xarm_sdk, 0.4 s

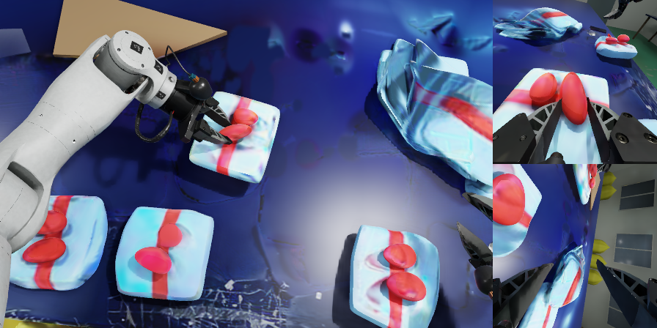R 333 -407 178, 82 35 -46, 42 18 89, 81. L 487 34 112, -13 -74 -66, -98 2 17, 39. Camera 112 -39 810, 40 4 -91, 10 -100 0
right.set_servo_cartesian([333.2, -406.8, 177.7, 117.2, 0.0, 113.4])
right.set_gripper_position(835)
left.set_servo_cartesian([486.6, 33.5, 111.5, 165.4, -47.1, -80.4])
left.set_gripper_position(398)

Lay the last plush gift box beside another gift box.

right.set_servo_cartesian([333.5, -406.8, 177.7, 117.3, 0.0, 113.4])
right.set_gripper_position(850)
left.set_servo_cartesian([400.4, -1.5, 133.2, 164.2, -46.7, -75.7])
left.set_gripper_position(0)
